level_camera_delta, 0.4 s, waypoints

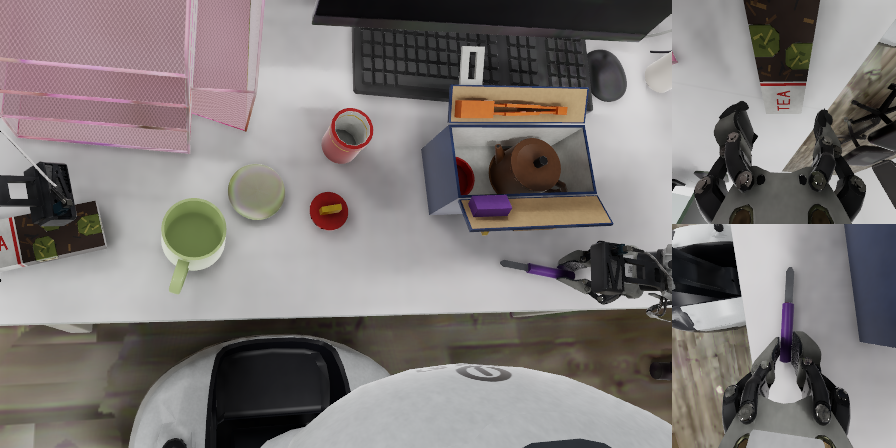R 570 832 128, -63 78 5, 8 0 100, 15. L -247 792 136, 0 100 0, 27 0 -96, 82. Camera 851, 23 95 22, 97 -24 0

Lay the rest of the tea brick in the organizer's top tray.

R500500501499499499485 L502524500500501500501
